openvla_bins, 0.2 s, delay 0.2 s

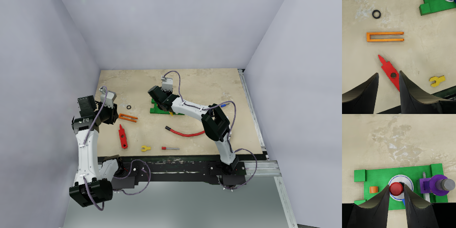R -27 -108 1009, 9 -49 86, 99 11 -4, 20. L -297 7 848, 24 -28 93, 95 28 -16, 31. Camera 966, -1 -48 -88

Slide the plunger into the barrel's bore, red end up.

128 127 128 128 128 126 19 128 128 128 128 128 128 89
